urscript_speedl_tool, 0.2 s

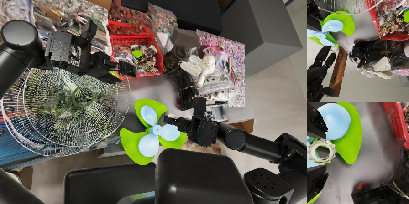R 387 782 222, -10 90 43, 100 10 2, 52. L 125 611 310, 85 53 4, 53 -85 -4, 68. Camera 923, 33 88 33, 94 -35 0

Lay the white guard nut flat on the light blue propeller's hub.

speedl(in_tool([-0.070, -0.151, -0.029, 0.37, 0.05, -1.05]), a=5) # right
rq_move(117) # right
speedl(in_tool([0.000, 0.000, 0.000, 0.00, 0.00, 0.00]), a=5) # left
rq_move(44) # left
